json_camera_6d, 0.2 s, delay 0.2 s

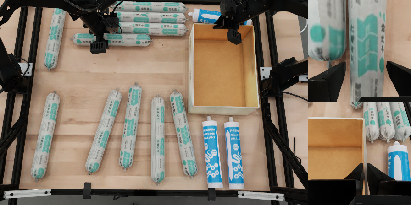R 217 -271 914, -63 17 75, 4 -97 25, 3. L -178 -240 983, 22 27 94, -1 96 -27, 58. Camera 915, 1 -25 -97
{"right": {"position": [0.217, -0.271, 0.914], "rotation": [-0.772, -0.185, -0.608, 0.038, -0.968, 0.247], "gripper": 0.003}, "left": {"position": [-0.178, -0.240, 0.983], "rotation": [0.975, -0.049, -0.218, -0.013, 0.962, -0.273], "gripper": 0.058}}

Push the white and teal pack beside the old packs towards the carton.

{"right": {"position": [0.217, -0.271, 0.914], "rotation": [-0.772, -0.185, -0.608, 0.038, -0.968, 0.247], "gripper": 0.000}, "left": {"position": [-0.177, -0.250, 0.947], "rotation": [0.976, -0.049, -0.214, -0.012, 0.961, -0.276], "gripper": 0.059}}
